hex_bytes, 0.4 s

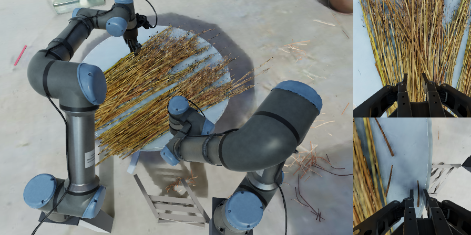R 8 1077 510, 0 100 0, 48 0 -88, 21. L -218 931 943, 0 100 0, 65 0 -76, 30. Camera 1090, 0 86 51, 100 0 0

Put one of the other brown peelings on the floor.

800800800800800800FFF800800800800800800A79
